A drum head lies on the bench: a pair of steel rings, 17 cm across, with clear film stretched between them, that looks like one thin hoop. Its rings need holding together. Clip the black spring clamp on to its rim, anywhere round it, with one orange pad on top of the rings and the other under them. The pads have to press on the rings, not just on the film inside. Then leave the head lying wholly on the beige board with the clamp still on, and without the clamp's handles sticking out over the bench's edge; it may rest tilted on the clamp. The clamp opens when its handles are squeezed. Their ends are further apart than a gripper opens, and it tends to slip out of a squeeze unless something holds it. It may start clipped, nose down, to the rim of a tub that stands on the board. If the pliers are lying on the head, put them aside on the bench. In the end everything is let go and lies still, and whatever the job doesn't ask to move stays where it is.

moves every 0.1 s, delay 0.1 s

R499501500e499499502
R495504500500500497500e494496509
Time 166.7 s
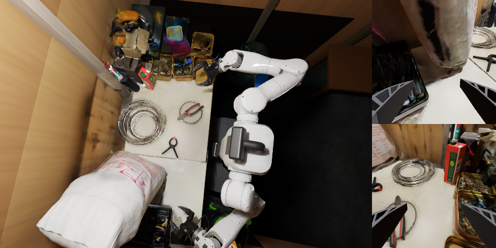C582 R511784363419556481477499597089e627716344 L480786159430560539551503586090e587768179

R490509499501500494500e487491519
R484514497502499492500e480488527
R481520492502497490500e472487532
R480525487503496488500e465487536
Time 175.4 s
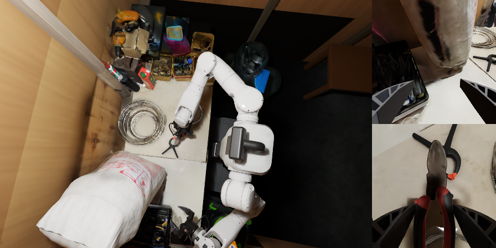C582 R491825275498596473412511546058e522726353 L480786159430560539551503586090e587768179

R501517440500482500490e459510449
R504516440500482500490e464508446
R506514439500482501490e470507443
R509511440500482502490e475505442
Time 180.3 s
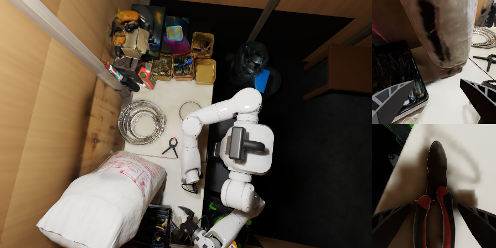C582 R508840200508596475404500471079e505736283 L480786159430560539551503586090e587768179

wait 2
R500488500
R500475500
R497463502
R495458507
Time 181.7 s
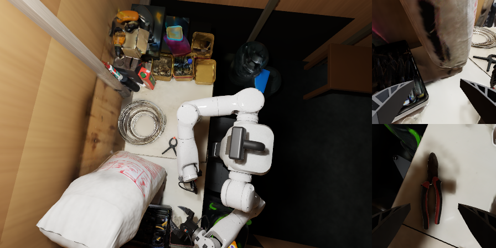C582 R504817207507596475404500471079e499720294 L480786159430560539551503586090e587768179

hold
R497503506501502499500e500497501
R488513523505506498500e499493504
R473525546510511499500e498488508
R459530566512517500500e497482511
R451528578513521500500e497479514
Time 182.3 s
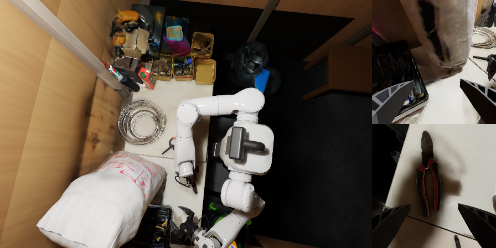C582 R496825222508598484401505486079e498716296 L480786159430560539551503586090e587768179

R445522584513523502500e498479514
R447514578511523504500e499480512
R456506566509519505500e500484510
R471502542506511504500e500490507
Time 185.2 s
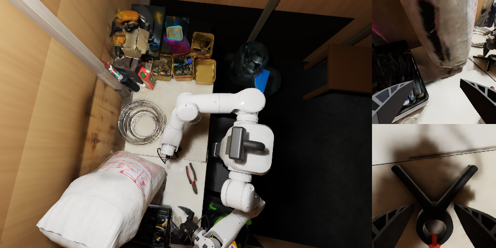C582 R472837256500600500403500523066e497712299 L480786159430560539551503586090e587768179

R500503500
R501503500
R500504500
R500505500
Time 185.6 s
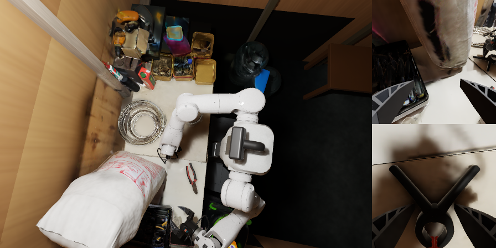C582 R472839256500600500403500523066e497713298 L480786159430560539551503586090e587768179

R500505500
R501504500
R500500500
hold
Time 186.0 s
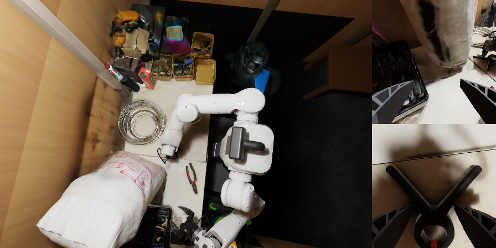C582 R471839256500600500403500523065e498714298 L480786159430560539551503586090e587768179

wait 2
R500500500
R500499500
R500499500500500500460
R500499500500500500460
R500499500500500500460
R500500500500500500465
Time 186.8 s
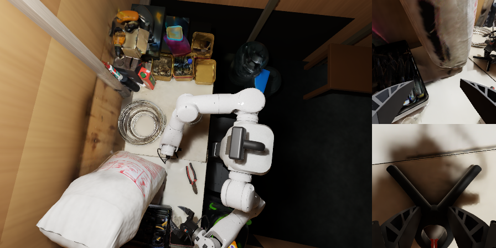C582 R472839256500600500403500523035e498714298 L480786159430560539551503586090e587768179

R500500500500500500465
R500500500500500500465
R500488500
R500476500
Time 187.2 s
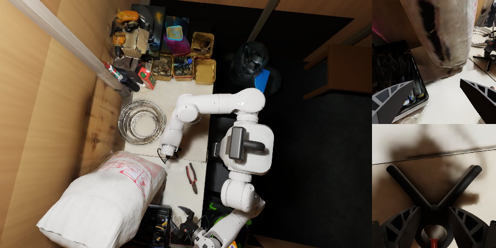C582 R472838256501600500403501522035e498711299 L480786159430560539551503586090e587768179

R498464499
R499459500
R499474499
R500492499
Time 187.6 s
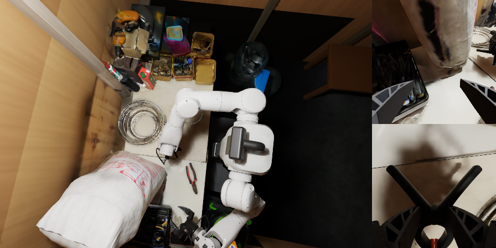C582 R471824256500600500403500522035e498703301 L480786159430560539551503586090e587768179

R502500500
hold
hold
R504497500497502498490e500497505
R514487499490504493490e502487517
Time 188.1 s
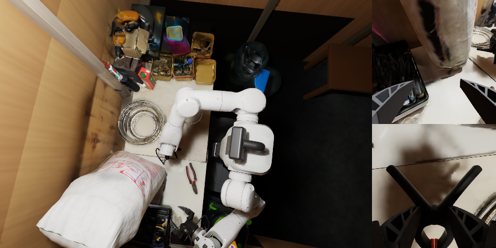C582 R472824256501600498403502523035e498700305 L480786159430560539551503586090e587768179

R523469496481506487490e506475532
R531449491474508484490e512466545
R535428483467507484490e520461552
R538410477462505485490e528461554
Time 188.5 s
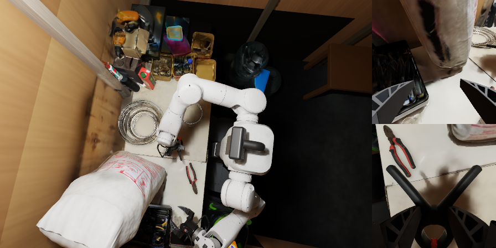C582 R486803249522589459409534524035e503689319 L480786159430560539551503586090e587768179

R536400478461503488490e533466551
R533403482464500492490e534473544
R527419488471499496490e530482534
R517449495482499498490e519490521
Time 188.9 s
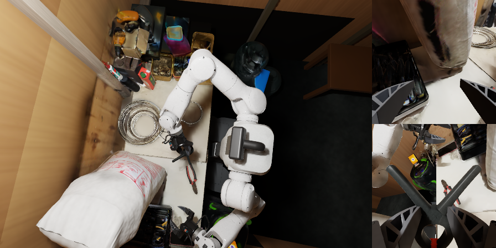C582 R500764241532553421415553502035e514678336 L480786159430560539551503586090e587768179

R507481499493500499490e508496508
R502497500
hold
hold
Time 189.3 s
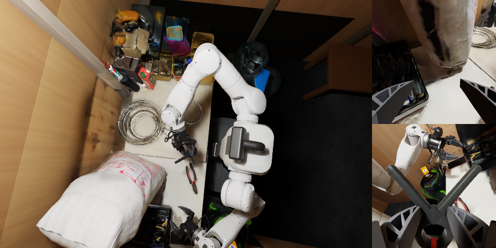C582 R502759241533548418416554498035e518676340 L480786159430560539551503586090e587768179

hold
L499500505501501500500e500500500
L498500517504505501500e501499499
L497499535508510503500e502498497
L498498550512514504500e504496495
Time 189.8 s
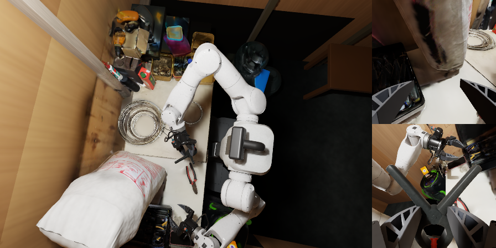C582 R502759241532548418416554498035e518676340 L479785167432555548557499582090e587767178

L502496562515517504500e504495494
L507493569519519503500e504494492
L512489573523520503500e504494491
L518484571525519503500e505493492
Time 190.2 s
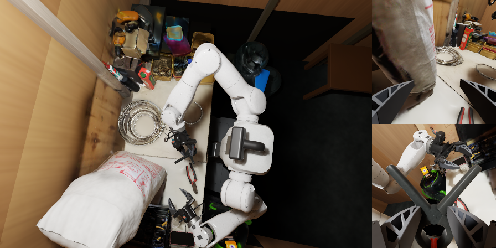C582 R502759241532548418416554498035e518676340 L481780196446533577577484561090e589765176

L524480567527517502500e507492492
L527477560529515500500e507491492
L528475551530513498500e506492492
L526475540529510496500e506492493
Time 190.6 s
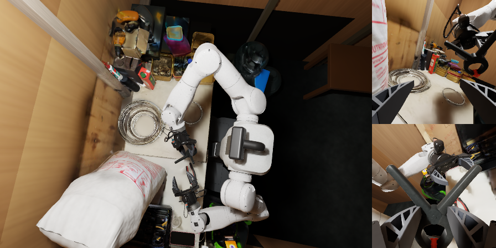C582 R502759241532548418416554498035e518676340 L491769221465493593589466531090e591762173

L523476530527507494500e506492493
L519480521525505493500e506492494
L515485514522503493500e504493494
L510489509517501493500e504494495
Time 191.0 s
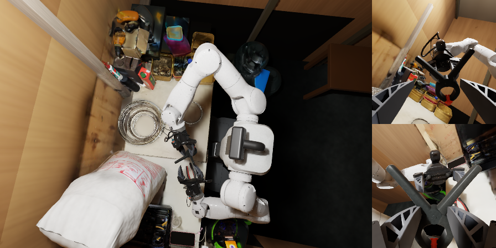C582 R502759241532548418416554498035e518676340 L498759230469460587587452509090e593759171

L507493506512501494500e503495497
L505497503507501497500e501497498
L502500501e500499499
hold
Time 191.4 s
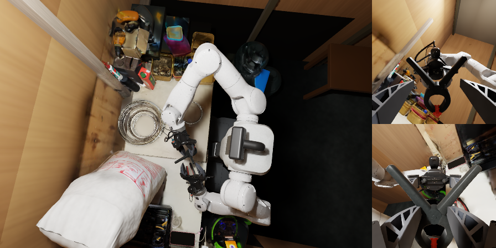C582 R502759241532548418416554498035e518676340 L500757232468452582585447502090e594758170

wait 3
L499499505
L498497508
L498495509
L498496509500499501500e497498494
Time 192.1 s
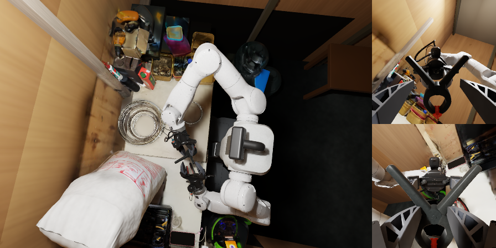C582 R502759241532548418416554498035e518676340 L500756234468452582584446502090e593758170

L498496508e497497492
L500496507
L499496506
L498497505
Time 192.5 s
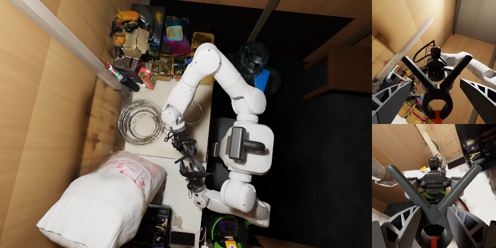C582 R502759241532548418416554498035e518676340 L499755237467452582585447503090e593758168

L498497505
L498496505e497499495
L499496504e496499494
L500497504
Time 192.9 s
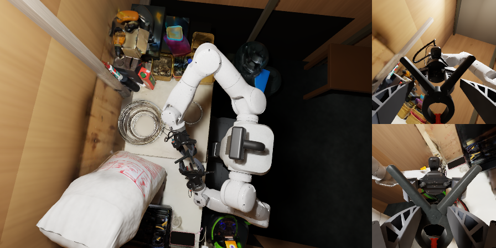C582 R502759241532548418416554498035e518676340 L498754239467452582585447503090e592758168

L499498502
L497496504
L496494507
L497493507
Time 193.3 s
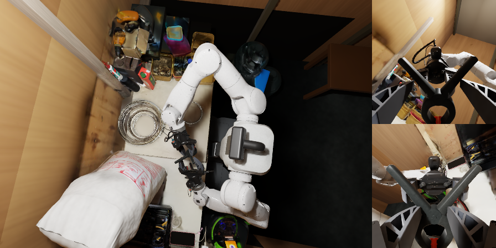C582 R502759241532548418416554498035e518676340 L497753240467452582585447503090e591758167

L498495504
L499497502500500500460
L499498501499500500460
L500499501500500500460
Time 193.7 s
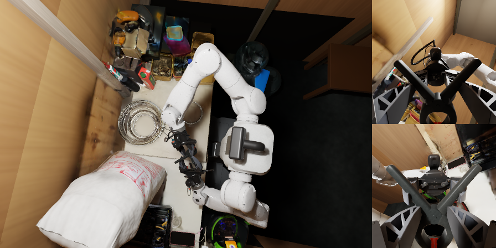C582 R502759241532548418416554498030e518676340 L497752241467452582585447503059e591759167

R500500500500499500470 L500499501500500501460
R500500500500499500473 L500500501500500501460
R499500500500500500479 L500500501500500500468
R500500500500500500480 L500500500500500500471
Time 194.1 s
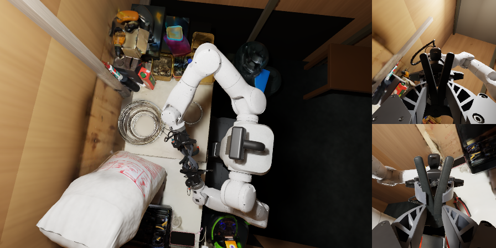C582 R502759241532548418416554498020e518676339 L497752241467452582585447503030e591759167

R500500500500500500481 L500500500500500500471
R500500500500500500481 L500500500500500500471
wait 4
R500500500500500500533
R500500500500500500533
R500500500500500500525
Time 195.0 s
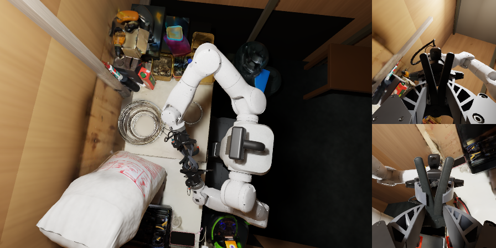C582 R502759241532548418416554498044e518676339 L497752241467452582585447503030e591759167

R500500500500500500507
hold
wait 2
R499497502 L501498498
R498494503 L501497497
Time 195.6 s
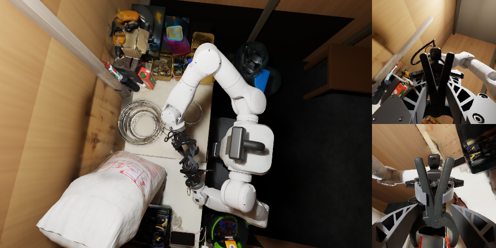C582 R502759241533548418416554498051e518675340 L497752241467452582585447503030e591759167

R498493504 L502497496
R498494504 L502498496
R498494504 L501498497
R499495503 L501498497
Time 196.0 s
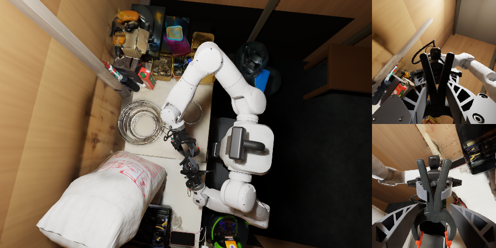C582 R501756242533547418416554498051e519674341 L497751240467452581585447503030e592758167

R498496503 L501498497
R499496503 L501499498
R499496503 L501498498
R499496503 L501498498
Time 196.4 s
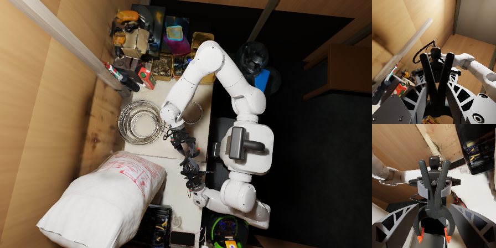C582 R501754243532548418416554498051e520674341 L498750239467452581585447503030e592757166

R499497503 L501499498
R499497502 L501499498
R499497502 L501498498
R499496503 L501498498e499496493
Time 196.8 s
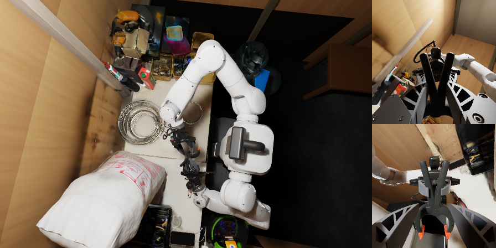C582 R500753244533547418416554498051e521673342 L498750238467452581585447503030e592757166

R499496503 L501499498e498496493
R499497503 L502500498
R499497502 L501499498
R499497502 L501498498
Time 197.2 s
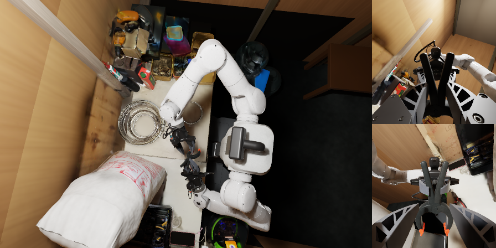C582 R500752244533547418416554498051e522672342 L498749237467452582584447503030e592756164

R498497503 L501498498
R498498502
hold
hold
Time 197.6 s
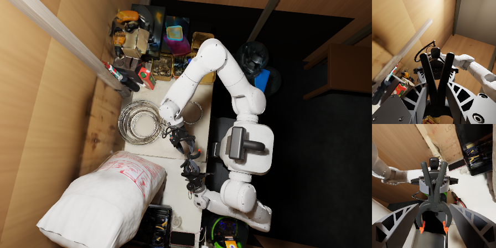C582 R500751245532547418416554498051e522672342 L499749237467452582585447503030e593755165

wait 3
L494505500500498498490e500502502
L478521500499492492490e501508511
L460544501499485484490e501516524
L450564505500482477490e500521535
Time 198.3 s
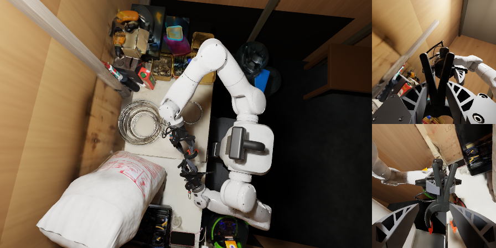C582 R500751245532547418416554498051e522672342 L490758237453459578577437514030e593758170

L449577511501481473490e498524542
L456583519501483471490e495523546
L467581528502486472490e493520546
L478570534502490475490e491516543
